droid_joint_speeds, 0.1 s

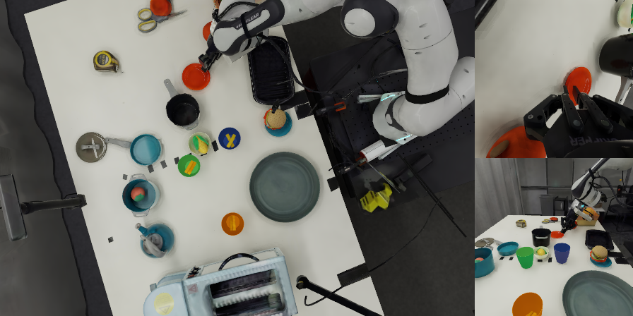R joints -69 53 30 -102 25 156 -10, 550 -402 26, 48 25 -84, 76 37 54, 18. Camera 586 53 1369, -3 -8 -100, -95 32 0

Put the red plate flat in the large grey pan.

[0.00, 0.00, 0.00, 0.00, 0.00, 0.00, 0.00, 0.80]
